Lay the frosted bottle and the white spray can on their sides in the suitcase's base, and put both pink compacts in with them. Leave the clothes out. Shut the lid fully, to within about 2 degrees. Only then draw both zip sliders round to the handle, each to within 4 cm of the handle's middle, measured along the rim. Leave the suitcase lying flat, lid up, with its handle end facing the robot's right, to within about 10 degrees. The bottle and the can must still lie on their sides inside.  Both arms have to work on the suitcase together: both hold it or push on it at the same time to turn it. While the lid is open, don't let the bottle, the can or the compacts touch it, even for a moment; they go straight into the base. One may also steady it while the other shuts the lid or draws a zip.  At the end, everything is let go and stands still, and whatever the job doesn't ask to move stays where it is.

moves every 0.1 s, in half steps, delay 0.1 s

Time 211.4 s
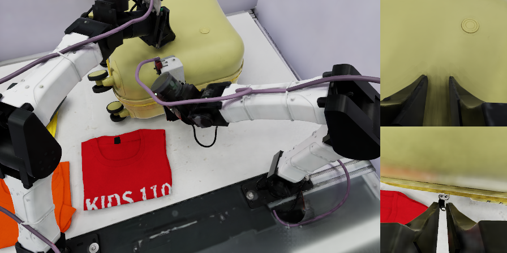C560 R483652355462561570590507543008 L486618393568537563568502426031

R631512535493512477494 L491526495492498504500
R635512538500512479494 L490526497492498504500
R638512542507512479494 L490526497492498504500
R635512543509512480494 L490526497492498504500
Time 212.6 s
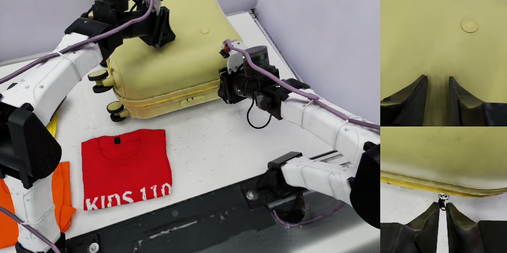C560 R523652368453557567585509552007 L486618393568537563568502426031

R574510551538462506494 L490526497492498504500
R563510553536458505494 L492526498492498504500
R550508556534450506494 L492526498492498504500
R541506557531446508494 L492526498492498504500
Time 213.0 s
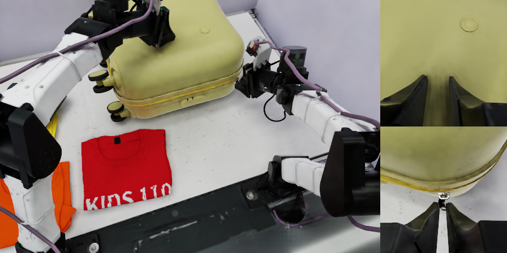C560 R537652377437541566574507566008 L485618393568537563568502426031

R529504560527444508494 L492526498492498504500
R521506559524446510494 L492526498492498504500
R513506559520450510494 L492526498492498504500
R507506559517456512494 L492526498492498504500
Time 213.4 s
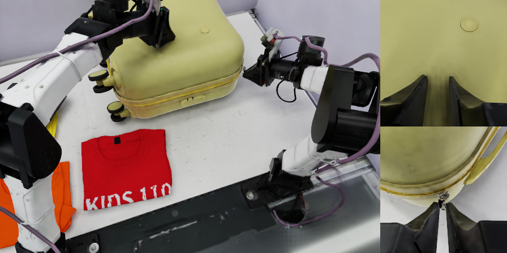C560 R542652388421530554558505582008 L485618393568537563568502426031

R500506561513462511494 L492526498492498504500
R495508561510470507494 L492526498492498504500
R490508564507476504494 L492526498492498504500
R488508570506484500494 L492526498492498504500
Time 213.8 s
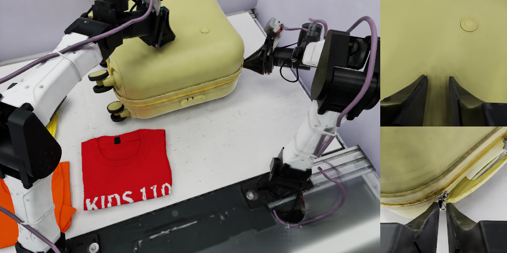C560 R541652399410520538540504592008 L485618393568537563568502426031

R485508573506490495494 L492526498492498504500
R484508577504494493494 L492526498492498504500
R492508558505500491494 L492526498492498504500
R495510557502502492494 L492526498492498504500
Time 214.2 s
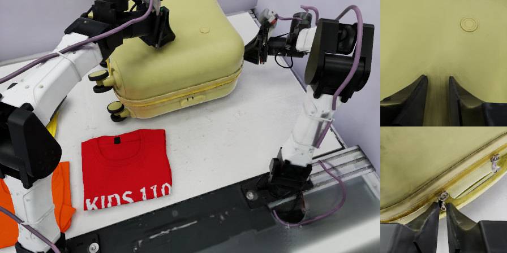C560 R537652409406517530531504595008 L485618393568537563568502426031

R496510551501506492494 L492526498492498504500
R494510559501506492494 L492526498492498504500
R499510550502508492494 L492526498492498504500
R500510546503508490494 L492526498492498504500
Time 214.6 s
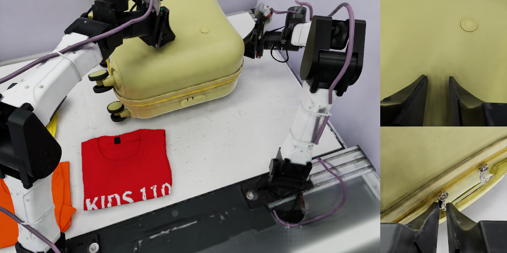C560 R535652414406517528529504595008 L485618393568537563568502426031

R501510542503508490494 L492526498492498504500
R501510542501508490494 L492526498492498504500
R502510540503508490494 L492526498492498504500
R502512539503508490494 L492526498492498504500
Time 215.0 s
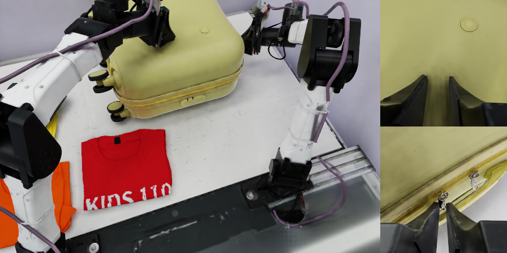C560 R534652418406517528529504596008 L485618393568537563568502426031

R502512539503508490494 L492526498492498504500
R502512539502508492494 L492526498492498504500
R504512535503510490494 L492526498492498504500
R507512530503510490494 L492526498492498504500
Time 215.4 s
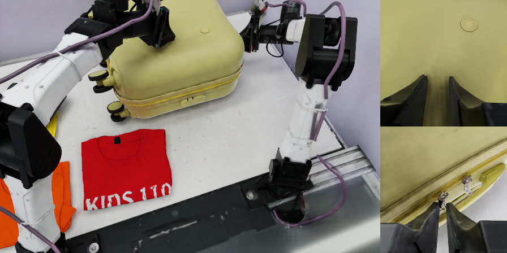C560 R533652421405517528529504596008 L485618393568537563568502426031

R509512524501510490494 L492526498492498504500
R510512522501508492494 L492526498492498504500
R510512522501508492494 L492526498492498504500
R510512520501508492494 L492526498492498504500
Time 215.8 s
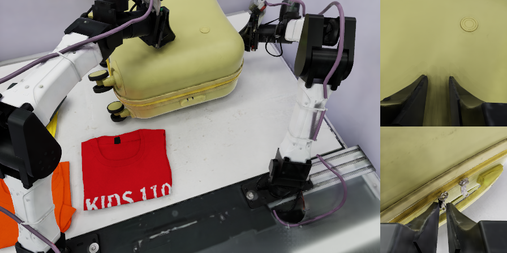C560 R532652422406517528529503596008 L485618393568537563568502426031

R510512516501508492494 L492526498492498504500
R511512512501508492494 L492526498492498504500
R512512510500508494494 L492526498492498504500
R512512508500508494494 L492526498492498504500
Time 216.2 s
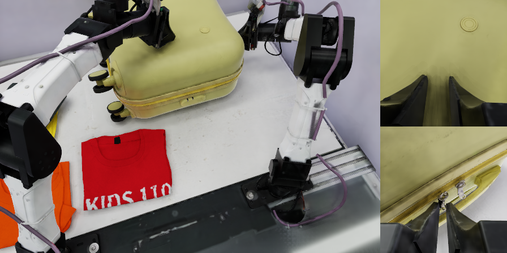C560 R532652423406518529530502596008 L485618393568537563568502426031

R512512508499506496494 L492526498492498504500
R511510506499506496494 L492526498492498504500
R511510504497506495494 L492526498492498504500
R511510504497506495494 L492526498492498504500
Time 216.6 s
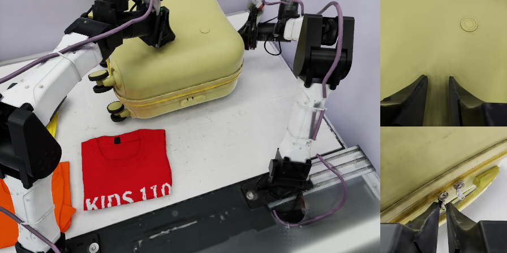C560 R532652423406518529530502595008 L485618393568537563568502426031

R511510504497506497494 L492526498492498504500
R511510504497506497494 L492526498492498504500
R511510504497506495494 L492526498492498504500
R511510504499506496494 L492526498492498504500
R511510504499506496494 L492526498492498504500
R511510504499506496516 L491520495492498504520
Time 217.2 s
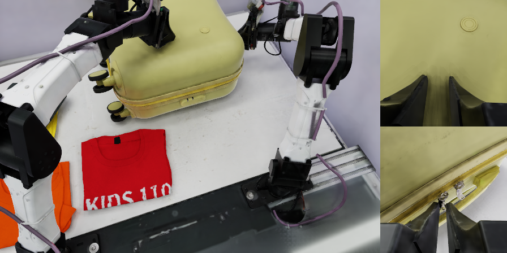C560 R532652424406518529530502595008 L485618393568537563568502426031

R511510504499506496516 L489514494492498504520
R516508501499506497514 L487498489492498504515
R500494479496492507500 L492484479491502503500
R485478460496484513500 L486460470491502503500
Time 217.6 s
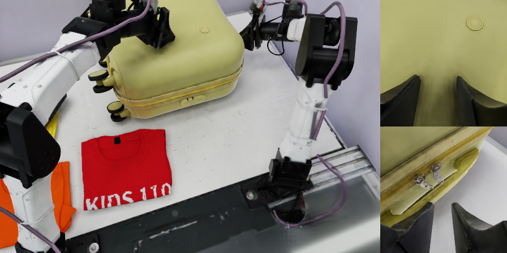C560 R539656428412526540541497591022 L483618393567538564569501428050

R482468450495482515500 L479438468
R489450436496488518500 L468414463
R495434423498492520500 L460394460508500496500
R486432424498490520500 L467394471513500493500
